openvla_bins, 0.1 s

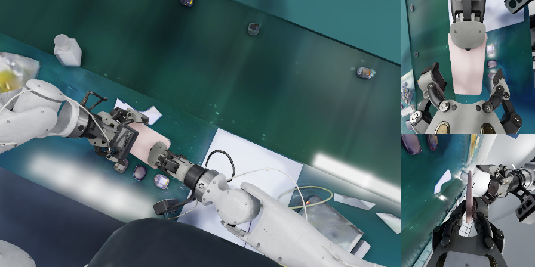R -111 43 899, -80 -46 40, -39 -11 -91, 12. L -158 19 903, 69 28 66, -46 88 11, 111. Camera 1047, 0 -25 -97

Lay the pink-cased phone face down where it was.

128 128 128 127 128 128 0 128 128 128 128 128 128 237
